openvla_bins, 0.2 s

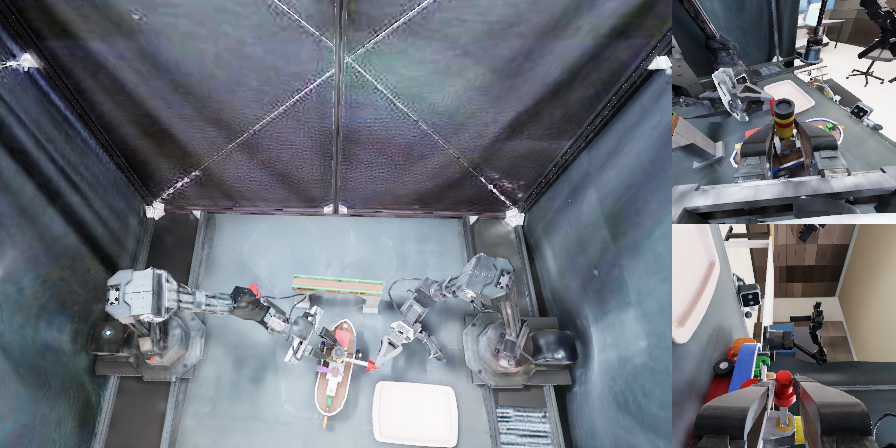R 109 362 1107, -58 72 -37, 1 -46 -89, 14. L 1 328 1078, 85 52 5, -46 79 -40, 29. Camera 1251, 1 -44 -90

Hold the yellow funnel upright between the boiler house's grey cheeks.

128 128 128 128 128 128 0 128 128 128 128 128 128 0
